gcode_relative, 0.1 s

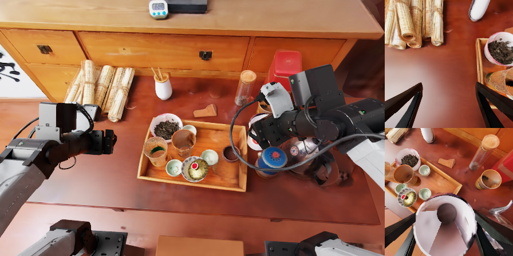R 291 -168 239, 47 31 -83, 55 -83 0, 81. L 279 302 156, 60 -2 -80, -3 -100 0, 88. Camera -17 -1 709, 53 4 -85, 5 -100 -1

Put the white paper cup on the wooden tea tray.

T1 G91 G1 X-7.0 Y8.9 Z-7.0 A-0.1 B-0.1 C1.4 S77.0
T2 G91 G1 X0.0 Y0.0 Z0.0 A0.0 B0.0 C0.0 S88.5
